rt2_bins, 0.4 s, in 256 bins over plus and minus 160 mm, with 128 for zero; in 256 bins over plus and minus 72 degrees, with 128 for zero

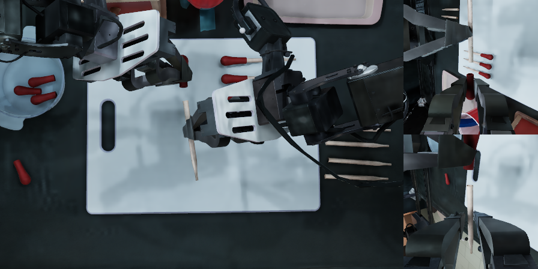R -86 -8 159, -8 70 -71, 9 -70 -71, 5. L -17 10 159, -4 -71 -71, -5 71 -70, 7. Camera -129 -5 714, 7 -2 -100, -2 -100 2

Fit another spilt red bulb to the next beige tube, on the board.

0 144 130 128 128 128 124 255 128 127 128 128 128 128 255
